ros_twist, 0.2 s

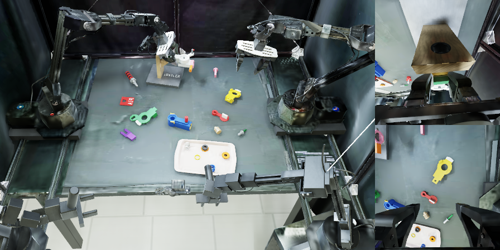R 82 -268 210, 11 23 -97, -6 -97 -24, 60. L 265 9 108, -4 -36 -93, 98 -22 5, 25. Camera -883 -16 1017, 65 -2 -76, -2 -100 0

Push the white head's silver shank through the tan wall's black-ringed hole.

right_twist: {linear: {x: 0.000, y: 0.000, z: 0.000}, angular: {x: 0.00, y: 0.00, z: 0.00}}
right_gripper: {position: 0.060}
left_twist: {linear: {x: 0.006, y: 0.024, z: -0.002}, angular: {x: 0.00, y: 0.00, z: 0.00}}
left_gripper: {position: 0.000}
